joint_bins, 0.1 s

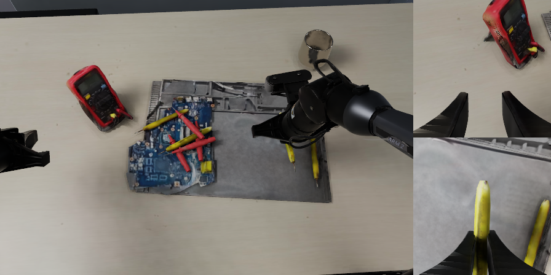R joints 28 98 -55 -2 40 18, 315 -181 78, 24 2 -97, 8 -100 0, 10. L joints 19 61 -34 -51 38 67, 286 311 166, 72 -14 -68, -19 -98 0, 29. Camera -18 -3 715, 46 -2 -89, -4 -100 0

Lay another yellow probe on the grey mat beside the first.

122 126 134 128 123 129 5 128 128 128 128 128 128 77
